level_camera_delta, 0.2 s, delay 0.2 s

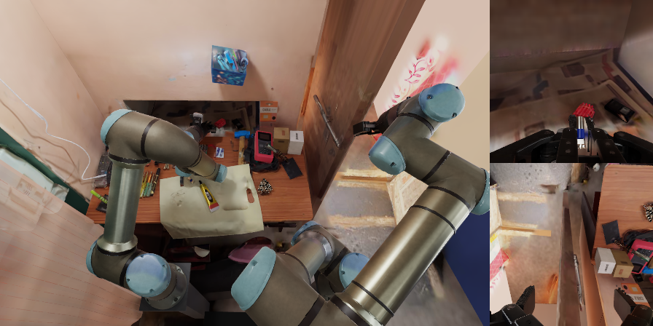R 383 651 534, 1 88 48, -100 2 -1, 87. L -190 1020 897, 20 55 81, 97 0 -24, 12. Camera 1155, -1 84 55, 100 1 0

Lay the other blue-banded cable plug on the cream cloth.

R500500500500500500501 L518495320478531511489
